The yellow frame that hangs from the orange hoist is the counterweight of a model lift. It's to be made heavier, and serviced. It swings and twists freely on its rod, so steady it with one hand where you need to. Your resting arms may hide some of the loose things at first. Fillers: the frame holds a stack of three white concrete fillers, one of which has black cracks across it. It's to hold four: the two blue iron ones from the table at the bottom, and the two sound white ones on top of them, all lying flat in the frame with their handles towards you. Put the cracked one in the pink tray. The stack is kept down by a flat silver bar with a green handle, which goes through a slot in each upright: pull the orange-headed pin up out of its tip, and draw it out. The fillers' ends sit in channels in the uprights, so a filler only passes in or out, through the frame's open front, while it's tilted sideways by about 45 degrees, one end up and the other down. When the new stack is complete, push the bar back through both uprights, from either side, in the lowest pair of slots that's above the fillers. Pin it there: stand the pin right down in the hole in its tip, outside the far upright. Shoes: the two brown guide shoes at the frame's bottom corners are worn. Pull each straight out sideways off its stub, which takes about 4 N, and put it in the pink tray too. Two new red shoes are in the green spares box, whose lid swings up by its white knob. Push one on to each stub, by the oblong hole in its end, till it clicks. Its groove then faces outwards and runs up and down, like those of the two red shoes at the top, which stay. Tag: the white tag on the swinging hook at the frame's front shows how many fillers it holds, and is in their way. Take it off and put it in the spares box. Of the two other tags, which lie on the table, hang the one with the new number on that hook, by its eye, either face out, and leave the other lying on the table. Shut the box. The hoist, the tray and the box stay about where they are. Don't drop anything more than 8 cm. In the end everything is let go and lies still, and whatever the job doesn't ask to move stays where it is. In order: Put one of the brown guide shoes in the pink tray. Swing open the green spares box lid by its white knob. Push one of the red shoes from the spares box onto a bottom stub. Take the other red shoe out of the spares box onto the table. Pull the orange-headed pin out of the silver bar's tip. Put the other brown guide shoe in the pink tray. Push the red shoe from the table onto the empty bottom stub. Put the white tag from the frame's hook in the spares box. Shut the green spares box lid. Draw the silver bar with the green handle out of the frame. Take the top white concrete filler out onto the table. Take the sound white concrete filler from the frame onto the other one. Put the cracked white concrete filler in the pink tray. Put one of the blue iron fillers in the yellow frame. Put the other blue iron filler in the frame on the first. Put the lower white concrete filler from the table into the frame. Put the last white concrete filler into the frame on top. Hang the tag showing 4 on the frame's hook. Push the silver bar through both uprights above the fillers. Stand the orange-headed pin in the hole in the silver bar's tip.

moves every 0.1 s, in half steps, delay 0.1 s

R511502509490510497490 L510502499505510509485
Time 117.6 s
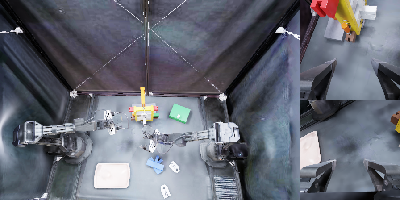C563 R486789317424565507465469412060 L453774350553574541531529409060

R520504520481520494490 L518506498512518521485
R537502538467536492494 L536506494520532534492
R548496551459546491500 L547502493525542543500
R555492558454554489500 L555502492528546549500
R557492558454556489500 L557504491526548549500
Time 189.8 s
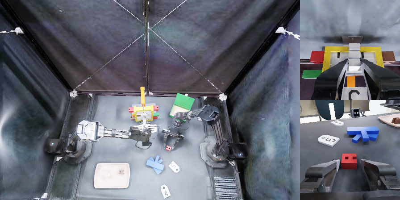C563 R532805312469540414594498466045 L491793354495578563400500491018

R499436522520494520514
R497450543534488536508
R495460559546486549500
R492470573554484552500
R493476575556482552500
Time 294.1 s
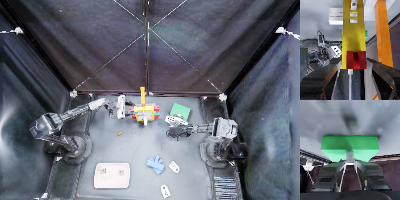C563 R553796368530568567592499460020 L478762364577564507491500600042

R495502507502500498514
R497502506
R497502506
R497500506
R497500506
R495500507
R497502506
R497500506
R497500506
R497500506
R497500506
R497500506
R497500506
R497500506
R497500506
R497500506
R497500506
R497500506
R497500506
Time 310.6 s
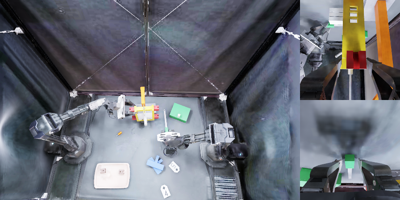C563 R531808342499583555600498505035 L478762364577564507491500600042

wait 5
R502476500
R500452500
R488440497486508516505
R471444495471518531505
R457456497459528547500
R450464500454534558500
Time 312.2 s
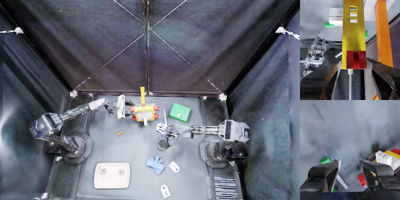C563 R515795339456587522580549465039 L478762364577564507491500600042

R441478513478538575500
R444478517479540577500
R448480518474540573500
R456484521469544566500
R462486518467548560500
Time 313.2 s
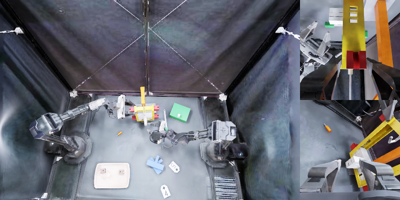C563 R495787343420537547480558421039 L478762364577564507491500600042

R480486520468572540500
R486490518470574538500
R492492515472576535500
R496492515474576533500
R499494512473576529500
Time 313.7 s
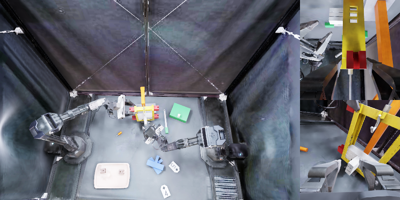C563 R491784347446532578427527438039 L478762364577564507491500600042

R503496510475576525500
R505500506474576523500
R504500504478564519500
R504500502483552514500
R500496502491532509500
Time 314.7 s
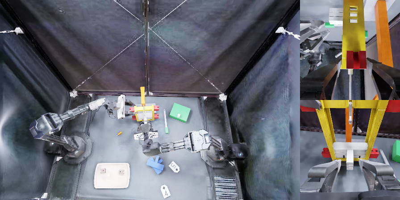C563 R492784348493544589400503491039 L478762364577564507491500600042

R499492506
R499494508
R499492508
R499492508
R499492506
R499494506
R499494508
R499494506
R497494506
R499494506
R499496506
R499496506
R499496508
R499496506
R499494506
R498494504
R498496504
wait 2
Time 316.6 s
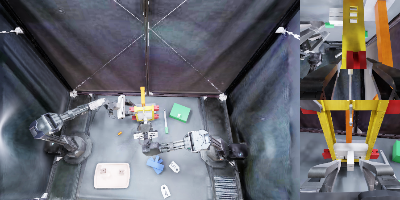C563 R491784349494544590400502492039 L478762364577564507491500600042

hold
R502502504
R504506504500498500500
R504518518
R506526532
R505522528
R505522526
R504520520
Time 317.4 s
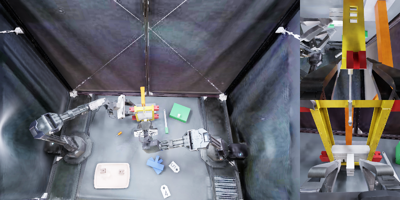C563 R491786354493544590400502491039 L478762364577564507491500600042

R504520518
R505516511
R505512511
R503512512
R504514514
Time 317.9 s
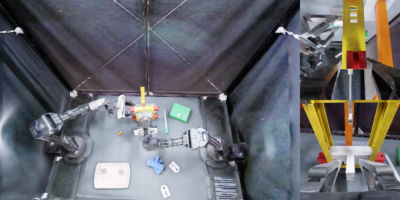C563 R491788357493544590400502491039 L478762364577564507491500600042

R505512509
R502504504
R500498498
hold
hold
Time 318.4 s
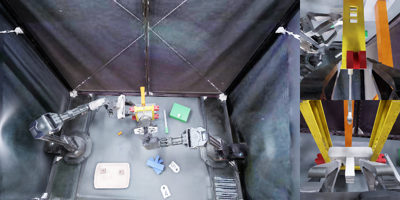C563 R491789359493544590400502491039 L478762364577564507491500600042

hold
hold
R500500496
R500498496
hold
R498498496
R498498496
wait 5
R500500498500502500460
R500498498500502500460
R500500500500500500475
R500502500500500500483
R500502500500500500483
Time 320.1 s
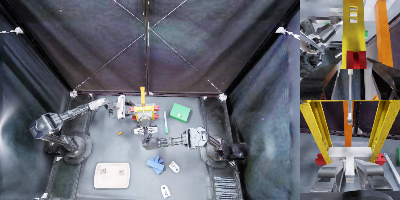C563 R491789358494544590400502492018 L478762364577564507491500600042

R500502500500500500483
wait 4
R498492498
R496484496500498504490
R493474495501498506490
R493466495499500508490
R498470496499498512490
R500472496500496516490
R502474498502496516490
R500474500500498516490
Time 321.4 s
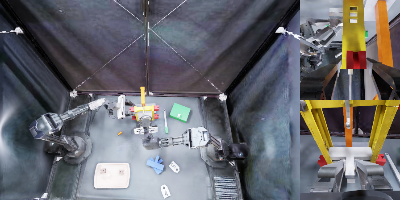C563 R491787358491544589400497492018 L478762364577564507491501600042

R500472500500498516490
R502474500500498516490
R502474502500500516490
R502474502500500516490
R502474502500500516490
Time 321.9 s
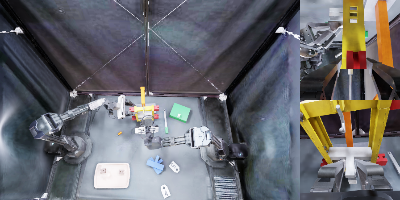C563 R491785358487544589401488491018 L478762363577564507491501600042

R504474504500498516490
R504476504500498516490
R502476502500498516490
R502478502500500514490
R504476502500500514490
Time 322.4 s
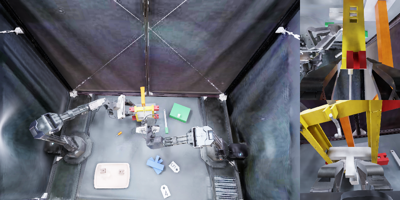C563 R491784358482543588403478492018 L478762364577564507491501600042

R502476500500498516490
R502478500500498516490
R502480502500498516490
R502480502500498514490
R502480500500498514490
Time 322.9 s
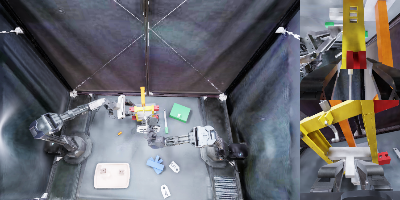C563 R492782358478542588406468492018 L478762364577564507491501600042

R504478502502500514490
R504478500502500514490
R502482500500498514490
R502482500500498514490
R504482502500498514490
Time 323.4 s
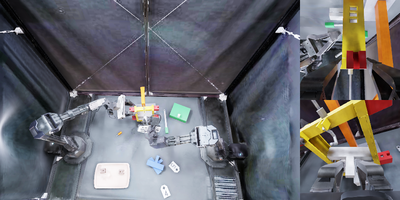C563 R492781358474540588409459492018 L478762364577564507491501600042

R504482502501498510490
R502484502501500506490
R502486500
R504488500
R502486500
R504486500
R504486500
R504488500
R504488500
R504488500
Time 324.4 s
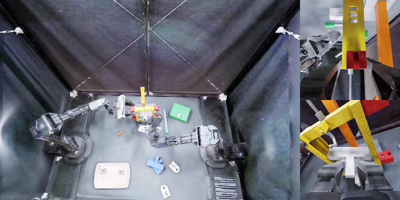C563 R492780358473539588411456492018 L478762364577564507491501600042

R502490500
R502494502
hold
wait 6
R500498500500500504490
R500498500499500508490
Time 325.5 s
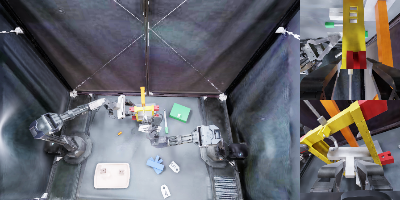C563 R492778358472539588411454492018 L478762364577564507491501600042

R500496500499498512490
R500496500499498512490
R500496500499498512490
R500498500499500512490
R500498502499500510490
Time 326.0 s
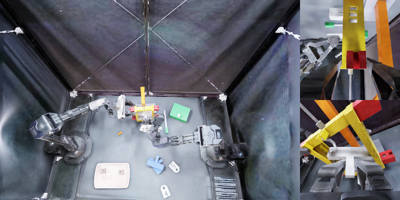C563 R493778358468537587416446492018 L478762364577564507491501600042

R500498500499498510490
R498496500499498512490
R498496502499498512490
R500496502499500512490
R500496502499500510490
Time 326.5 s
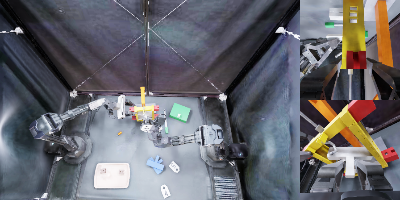C563 R493777357465535587422438493018 L478762364577564507491501600042

R500498502501500510490
R500498504501498510490
R502500502499498510490
R500498504499500512490
R500500504499500510490
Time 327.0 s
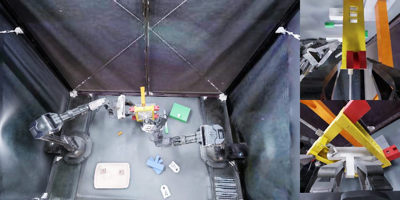C563 R493776357461532587428431493018 L478762364577564507491501600042

R502500504499500510490
R504500485501500506490
R504502467500502504490
R502506449
R502508447
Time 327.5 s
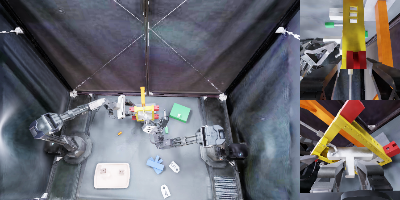C563 R493775354460529587433426494018 L478762364577564507491501600042

R502508468
R503510475
R502512480
R501512478500502496490
R499512478
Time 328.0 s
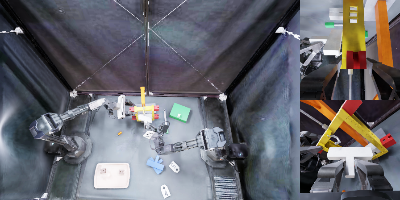C563 R494775346460529587433426494018 L478762364577564507491501600042

R498512482
R496512484
R494512483
R495512489
R496514496
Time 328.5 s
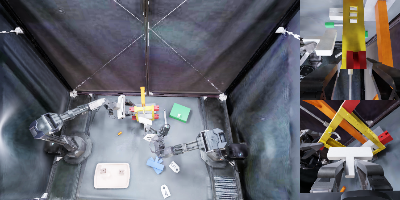C563 R494775342460529587434426495018 L478762364577564507491501600042

R496516502501500494490
R496516504501500494490
R496516502501500494490
R496516502501500494490
R496516502501500494490
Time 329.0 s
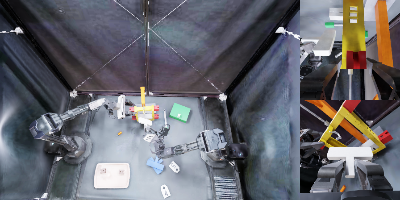C563 R494775342460529587433426494018 L478762364577564507491501600042

R496516502
R496516504
R496516502
R498514504
R498506504
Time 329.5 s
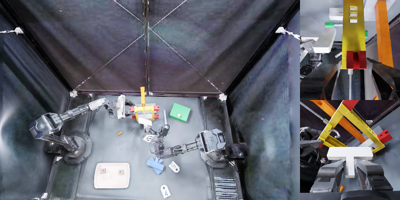C563 R494776342460530587432427494018 L478762364577564507491501600042

R500502504
hold
hold
R500502504
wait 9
R502504480502500496490
R501508460503498490490
R502528445506492467490
R499544440510484445490
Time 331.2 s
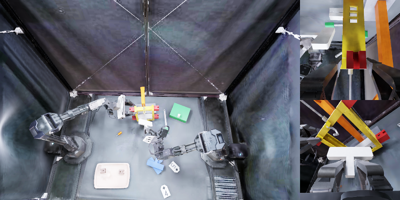C563 R494778340462531587427432492018 L478762364577564507491501600042

R498558448513482434490
R499564456512480432490
R497568458510478430490
R497570460510478430490
R498574466506482451490
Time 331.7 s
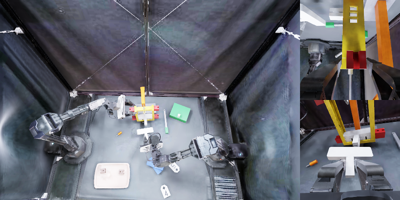C563 R493792330468541585405481474018 L478762364577564507491501600042

R499576474503488471490
R498562484501494488490
R499546488
R499522490
R497506490
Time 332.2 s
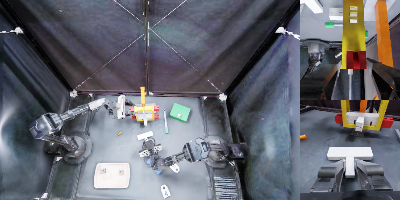C563 R493806327471545585405501467018 L478762364577564507491501600042

R497498490498498504515
R497498490498498504515
R499500492498498502512
R499498492
R501498492
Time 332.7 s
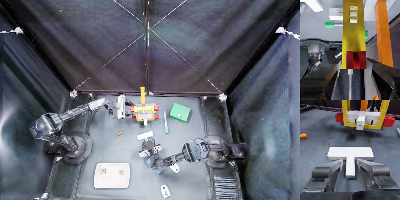C563 R493806327470545584406500467031 L478762364577564507491501600042

R501498492
R501498492
R501496492
R501498492
R499496494
R502498496
R502498496
R502498496
R502498496
R502498496
R502498496
R502498498
